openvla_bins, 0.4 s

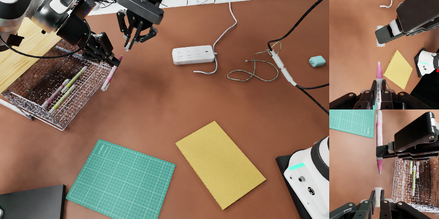R -116 -213 685, -45 65 62, -88 -43 -18, 13. L -154 -143 648, 69 54 48, 66 -20 -73, 12. Camera 716, -3 -53 -85

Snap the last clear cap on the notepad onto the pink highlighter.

128 129 127 128 128 128 0 128 128 128 128 128 128 0
